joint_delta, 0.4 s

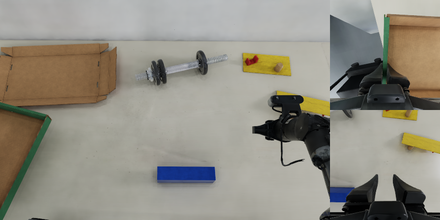R joints -7 82 -50 7 42 -13, 308 -327 140, 32 0 -95, 2 -100 0, 39. L joints 83 88 -47 -1 52 9, 27 550 96, 1 3 -100, 97 -24 0, 8. Camera 11 0 909, 42 0 -91, 2 -100 1

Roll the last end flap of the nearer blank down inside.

R500500500500500500501 L731556525498418532492
